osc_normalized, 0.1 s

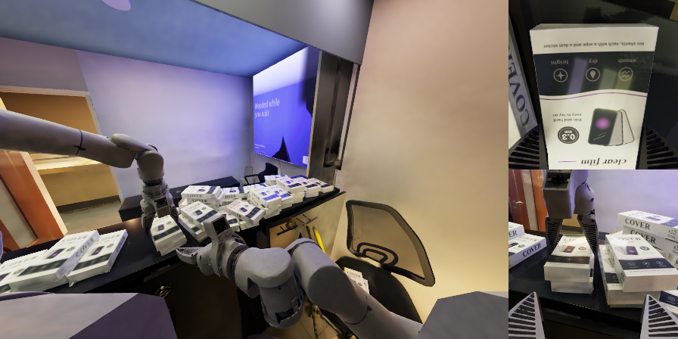R 140 216 114, 64 67 -37, 73 -69 0, 113. L 277 430 57, 20 19 -96, -70 71 0, 104. Base. Camera -237 24 481, 95 1 -31, 0 -100 -1

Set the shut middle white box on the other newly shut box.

[0.000, 0.000, 0.000, 0.000, 0.000, 0.000, -0.90, -0.002, 0.007, -0.001, 0.004, 0.004, 0.001, -0.82, 0.000, 0.000, 0.000]
